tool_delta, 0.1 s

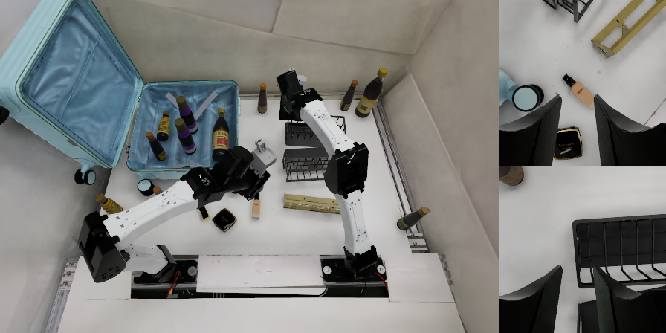R 146 809 691, 8 76 64, 99 1 -14, 35. L 15 759 379, 60 65 46, 61 0 -79, 36. Camera 953, -1 87 50, 100 1 0

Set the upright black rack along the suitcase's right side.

R497500500500498500501 L500500500500500500499
